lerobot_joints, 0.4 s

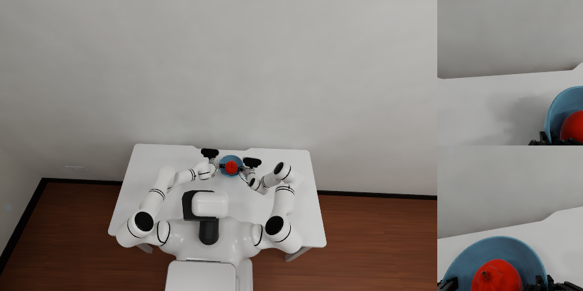R joints 71 89 -18 76 -3 -37 -21, 495 -153 88, 68 17 -71, 0 -97 -23, 7. L joints -73 -116 152 40 -40 -33 -74, 513 -15 87, 56 -21 -80, -16 -98 14, 6. Camera -197 -49 1344, 56 3 -83, 3 -100 -2
{"right_j1.pos": 70.7, "right_j2.pos": 88.8, "right_j3.pos": -17.6, "right_j4.pos": 75.8, "right_j5.pos": -3.2, "right_j6.pos": -36.9, "right_j7.pos": -21.0, "right_grip.pos": 12, "left_j1.pos": -73.3, "left_j2.pos": -115.6, "left_j3.pos": 151.6, "left_j4.pos": 40.5, "left_j5.pos": -39.8, "left_j6.pos": -33.1, "left_j7.pos": -73.7, "left_grip.pos": 10}

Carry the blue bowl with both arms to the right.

{"right_j1.pos": 68.2, "right_j2.pos": 91.8, "right_j3.pos": -17.3, "right_j4.pos": 71.5, "right_j5.pos": -5.2, "right_j6.pos": -36.1, "right_j7.pos": -20.4, "right_grip.pos": 0, "left_j1.pos": -73.3, "left_j2.pos": -119.5, "left_j3.pos": 151.8, "left_j4.pos": 33.0, "left_j5.pos": -41.6, "left_j6.pos": -28.8, "left_j7.pos": -70.6, "left_grip.pos": 0}
